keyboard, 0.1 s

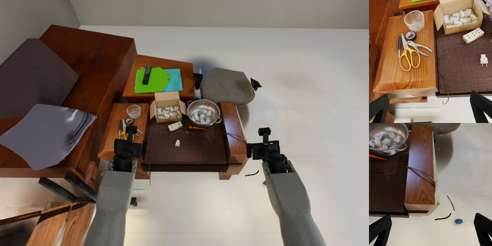R 354 736 432, 9 63 77, 99 -16 1, 89. L -230 730 436, -10 62 78, 99 17 -1, 89. Base. Camera 1080, 1 80 60, 100 -1 0

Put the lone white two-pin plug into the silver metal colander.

B 5 0 0.3
